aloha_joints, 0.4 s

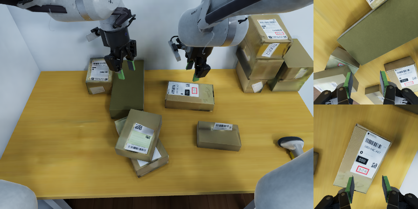R joints 3 9 10 -132 6 147 -99, 539 -169 147, 9 11 -99, 94 31 12, 56. L joints -8 12 -13 -118 -10 123 -70, 505 79 186, -16 -13 -98, 83 -56 -6, 55. Camera -104 -6 716, 65 -3 -76, -3 -100 1
[-0.146, 0.209, -0.220, -2.052, -0.168, 2.142, -1.228, 0.63, 0.049, 0.155, 0.172, -2.298, 0.097, 2.563, -1.734, 0.64]

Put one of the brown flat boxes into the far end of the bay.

[-0.209, 0.363, -0.219, -1.958, -0.187, 2.237, -1.466, 0.63, -0.034, 0.144, 0.142, -2.382, 0.272, 2.597, -1.813, 0.63]
